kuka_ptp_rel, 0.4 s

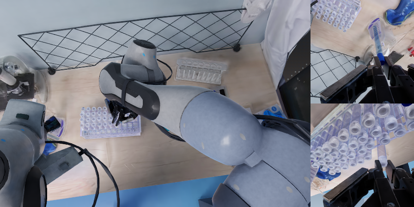R joints 50 25 -15 -108 47 116 -130, 408 148 141, -40 40 -82, -67 -74 -4, 15. L joints 6 -60 -9 -159 5 122 -31, 342 320 372, 37 21 -90, -48 88 0, 12. Camera 171 30 979, 33 -4 -94, -14 -99 0

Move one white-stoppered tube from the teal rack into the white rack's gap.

R: PTP_REL {A1 -0.23, A2 0.70, A3 0.32, A4 -0.09, A5 0.38, A6 0.60, A7 -0.59}
R: GRIP(0.0)
L: GRIP(0.0)
